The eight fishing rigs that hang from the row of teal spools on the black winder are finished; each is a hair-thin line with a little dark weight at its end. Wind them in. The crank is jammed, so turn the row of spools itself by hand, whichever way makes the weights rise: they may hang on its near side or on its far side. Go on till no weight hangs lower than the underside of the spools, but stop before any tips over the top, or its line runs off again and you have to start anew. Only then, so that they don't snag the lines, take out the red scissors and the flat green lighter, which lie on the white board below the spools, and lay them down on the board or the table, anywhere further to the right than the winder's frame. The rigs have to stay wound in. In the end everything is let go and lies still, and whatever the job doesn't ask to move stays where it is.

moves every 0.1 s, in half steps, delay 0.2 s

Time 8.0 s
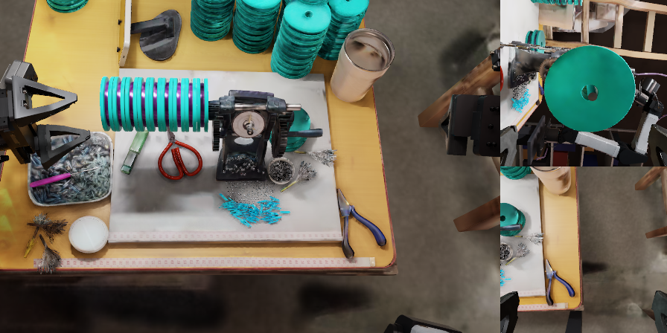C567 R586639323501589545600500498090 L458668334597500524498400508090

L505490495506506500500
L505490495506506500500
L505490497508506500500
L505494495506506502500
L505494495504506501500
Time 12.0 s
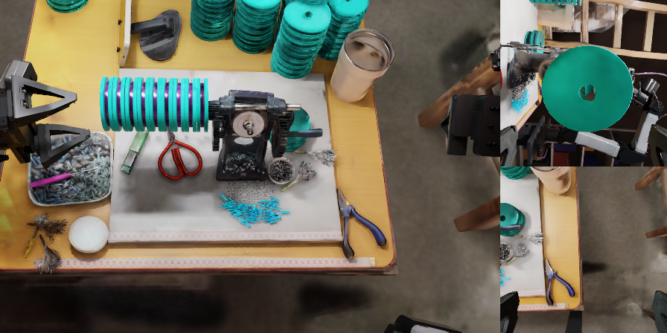C567 R586639323501589545600500498090 L458668334597500524498400508090

L505496495504506501500
L505496495504506501500
L509494496504508501500
L514492496506510502500
L523490494506516502500
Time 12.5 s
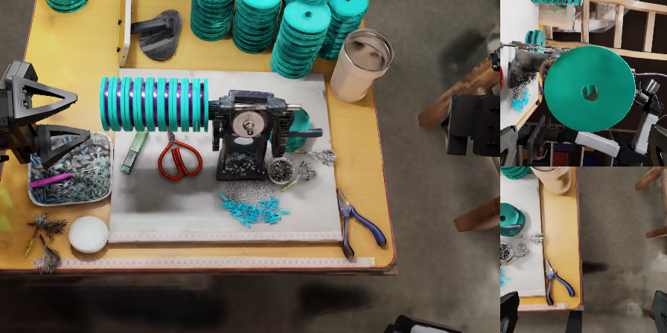C567 R586639323501589545600500498090 L458669334597500524498400509090

L529490494506520500500
L534490497506522500500
L535494500504522499500
L536496506502520501500
L531496509502518501500
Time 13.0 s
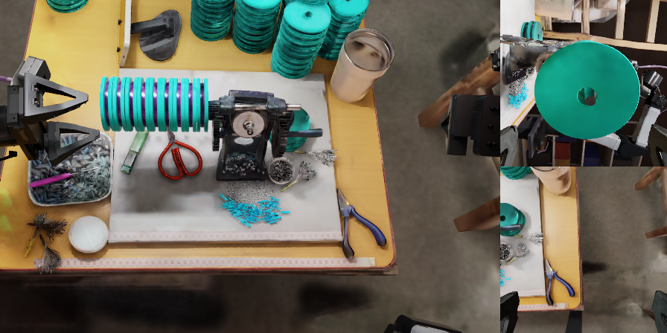C567 R586639323501589545600500498090 L463668334599500516498400507090

L523498508502514501500
L516504509500510500500
L512508510500508500500
L513506512500508500500
L513502514502508501500
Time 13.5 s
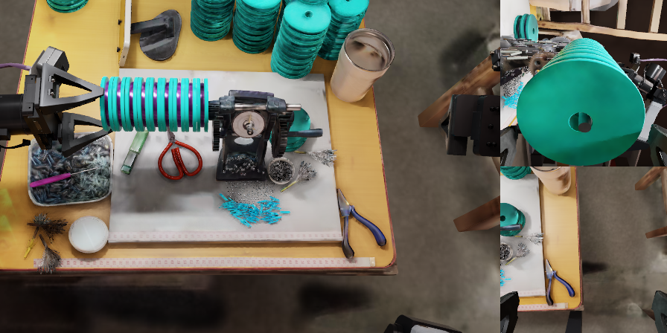C567 R586639323501589545600500498090 L467667336599500510499400507090

L513500514500508500500
L513502512500508500500
L510504507500508500500
L508504502498506499500
L504502499500506500500
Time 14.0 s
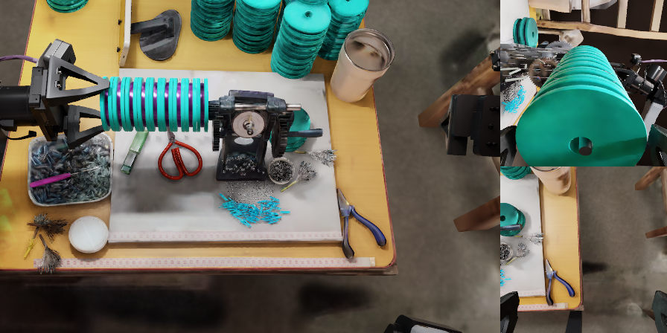C567 R586639323501589545600500498090 L469667339600500509499400506090

L505500497
L505500497502506501500
L505500497502506501500
L505500497502506501500
L505498497502506501500
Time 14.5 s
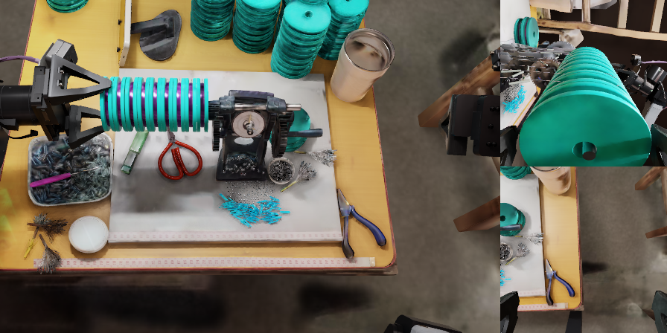C567 R586639323501589545600500498090 L469668339600500509499400508090

L505498497502506499500
L505496497504506499500
L505496497504506499500
L505496497504506501500
L505496497504506501500
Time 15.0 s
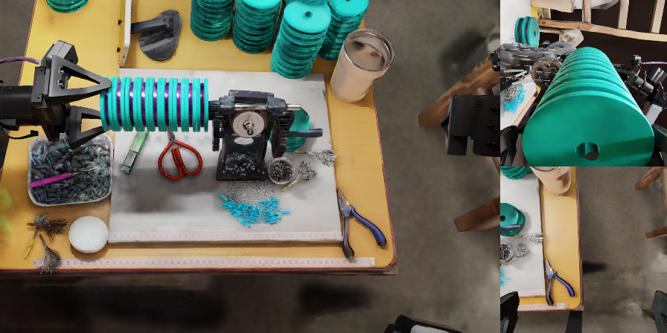C567 R586639323501589545600500498090 L469668339600500509499400508090

L505496497504506501500
L505492497504506499500
L505492497504506499500
L505492497504506499500
L505494495504506499500
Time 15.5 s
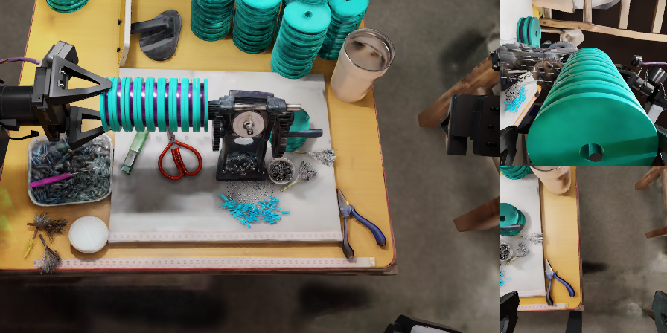C567 R586639323501589545600500498090 L469668340600500508499400508090

L504496495504506499495
L504496495504506499495
L505498495504506501492
L505500495502506501492
L505502495502506501492
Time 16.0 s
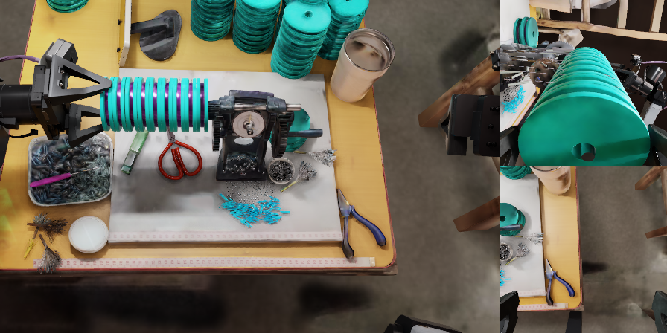C567 R586639323501589545600500498090 L469668340600499508499400507083

L504500495500506500492
L504502495500504500492
L504502495500504500495
L504502495500504500495
L504502495545504502506
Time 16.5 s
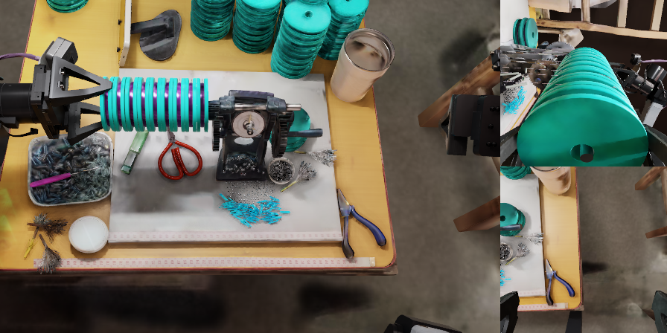C567 R586639323501589545600500498090 L469667340600499508499400506077

L504502495592504507500
L504502495633504508500
L504504495653504510500
L504504495661504510500
L504504495670504510500
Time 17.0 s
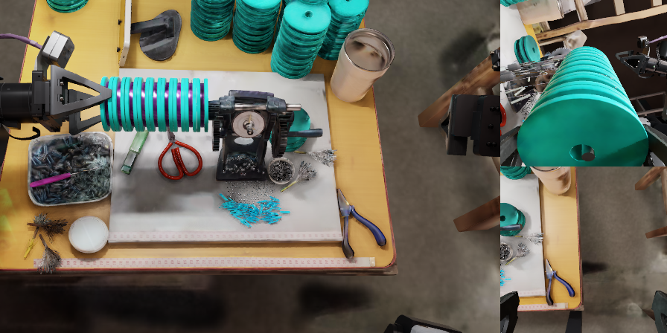C567 R586639323501589545600500498090 L469667340600499507502408460077

L504506495671504511500
L505506495671502511500
L505506497671502511500
L505506497670502510500
L505508497670502510500
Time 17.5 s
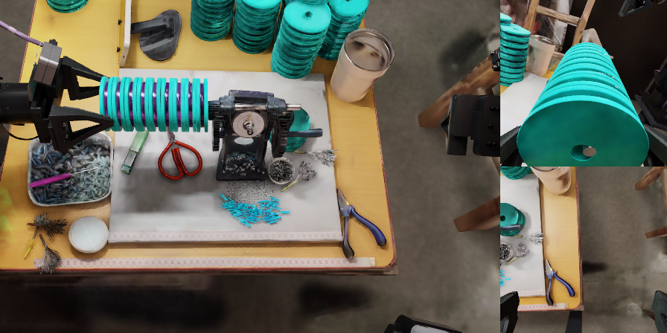C567 R586639323501589545600500498090 L469666340600500506506486401077

L505508497668502510500
L504506499668500510500
L504506499668500510500
L502506501670500510500
L502506501670500510500
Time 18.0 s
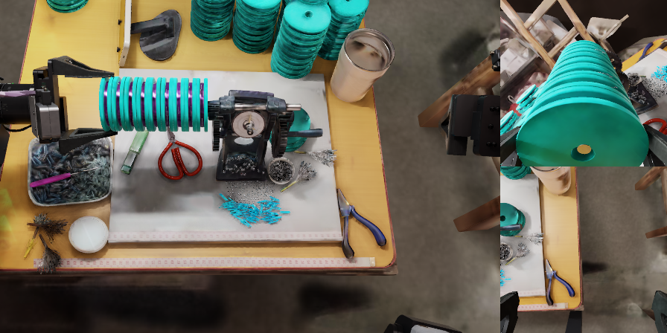C567 R586639323501589545600500498090 L469666339600501506503576435077

L502504501670500510500
L501504502668500510500
L503504503621500507500
L503502503576500505500
L501502502539500503500
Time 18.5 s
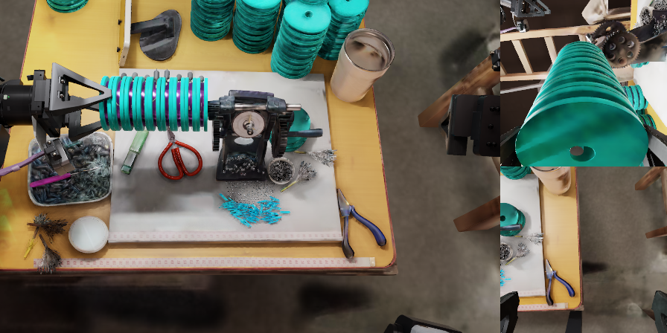C567 R586639323501589545600500498090 L469666339600501506497596528077

L501502502518500501500
L502500501508500500514
L501500502504500501512
L501502502502500501509
hold
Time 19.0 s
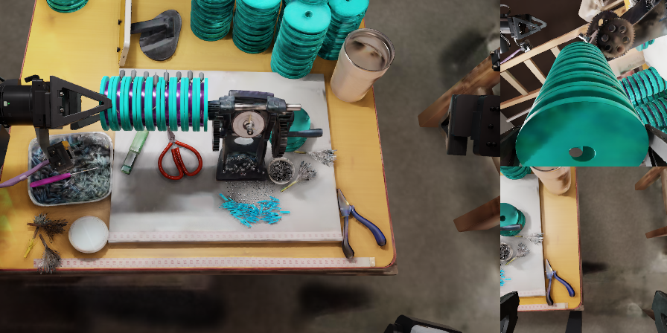C567 R586639323501589545600500498090 L469666339600501507496590543088

hold
hold
hold
hold
hold
hold
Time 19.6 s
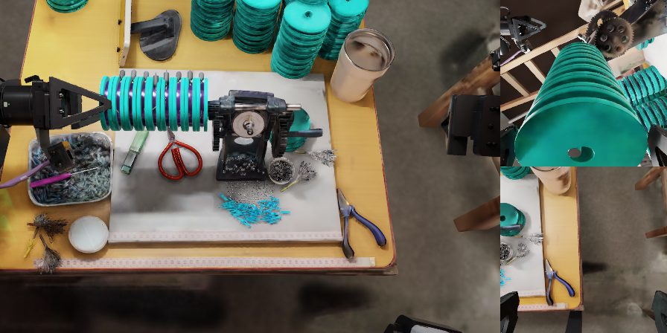C567 R586639323501589545600500498090 L469666339600501507496590544089

hold
hold
hold
hold
R488504499 L496498501498498499500
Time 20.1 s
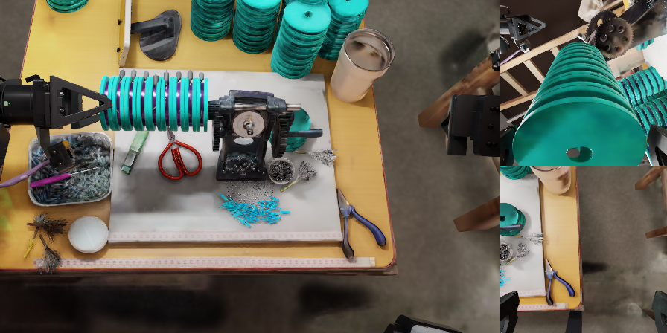C567 R586639323501589545600500498090 L469666339600501507496590543089

R475508499504500501500 L490498499496496499500
R449516496508500500500 L475498499492490500500
R431516495515502500500 L463496498488484499500
R438508497517504499500 L462496495486484498500
R441506504519508499500 L455484496488480497500
R440510508521512500500 L453472497492480498500
R427514507521510500500 L449468496494478498500
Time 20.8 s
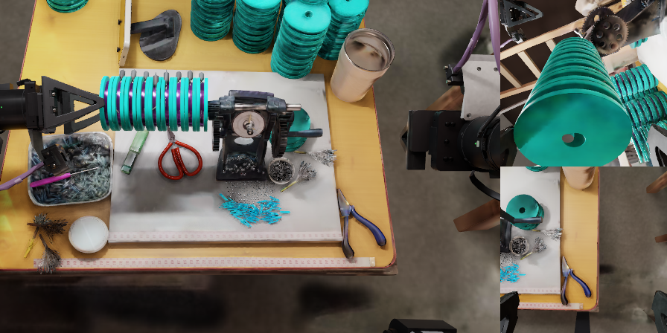C567 R573644321498588548600500503090 L465667339599501513494593536089

R454504508518512501500 L462470495496482499500
R457500513520514502500 L460470495496482499500
R451504513522516502500 L456470494492480498500
R429512507522510502500 L447464496492476498500
R452504507518512501500 L458470494494480498500
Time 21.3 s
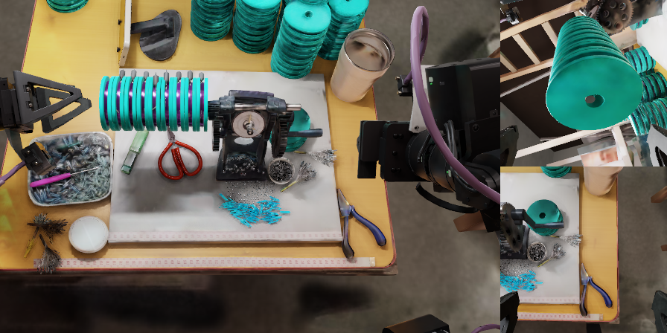C567 R559648320498585553600499505090 L457662339597501524490593535089

R457500513522516502495 L464474494494482498500
R449504513522516502495 L466480495492484498500
R429516509522512502500 L460476495492482498500
R451512511518512503500 L468480495494484498500
R456514515520514504500 L475486493494488498500
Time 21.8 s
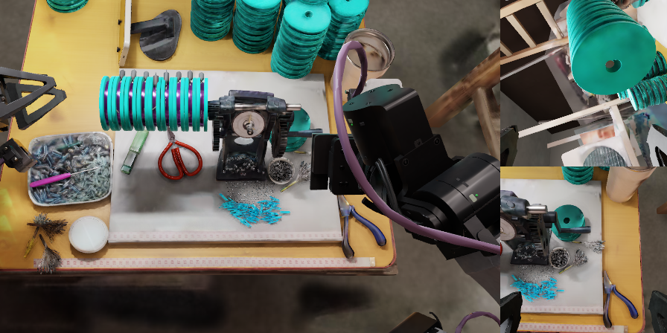C567 R544652319497580560600499506085 L450655339594501535487593534089

R450518515522514502500 L481494493492490498500
R430528511522510502500 L479494494492490498500
R451520513518510503500 L483494493494492498500
R456520515520512504500 L487496494496494499500
R452522516524512505500 L491500493
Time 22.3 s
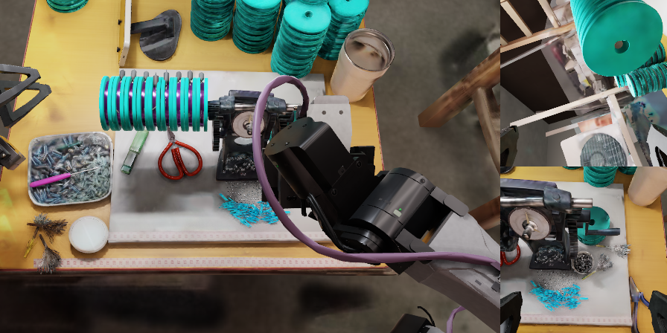C567 R532659318498576565600498506085 L447653339592501540485594531089

R437536511524508503500 L491500493
R453528512520508504500 L491500493
R454524514522510504500 L491498493
R448522514523510507500 L493498494
R435538511524506505500 L493498494
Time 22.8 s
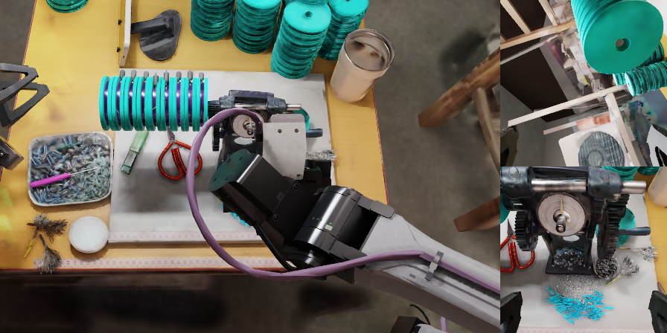C567 R523666318499571570600498504085 L447653339591501541485594530089

R454528510520506504500 L493498494
R453524512522508504500 L493498494
R447522512523508507500 L493498494
R433536508524506505500 L493498494
R452524509520506504500 L495498495
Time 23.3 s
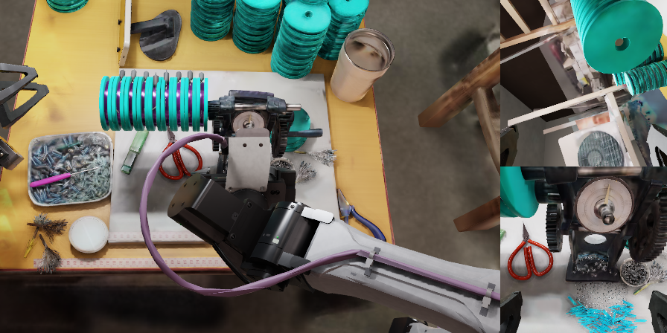C567 R511675318498565576600497505085 L446653339591501541485594530089

R453522514521508506500
R449522519523508508500
R443530519521506506500
R445536526519504507500
R451528532518506509500
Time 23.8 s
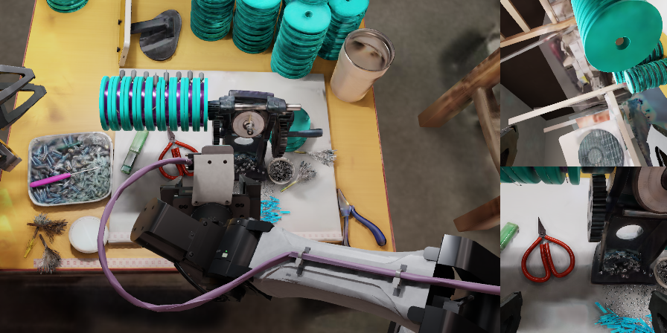C567 R502686319500561580600495505085 L446653339591501542485594530089

R457522536516506509500
R469506529514504508500
R475502528513504506500
R482502526511504505500
R486510527510504501500
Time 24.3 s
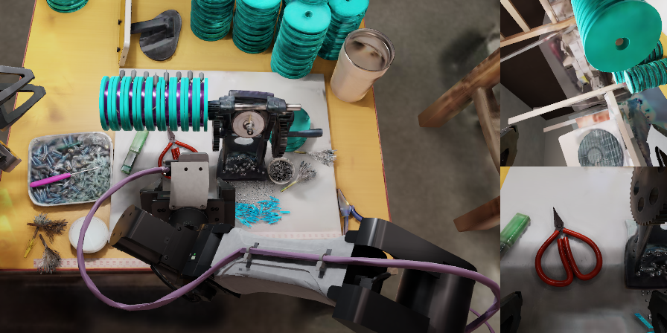C567 R495694322497557582600499504085 L446653339591501542485594530089

R489512526509504498500
R489506524508504500500
R490500522508504500500
R490500520508502500500
R491504518508502500500
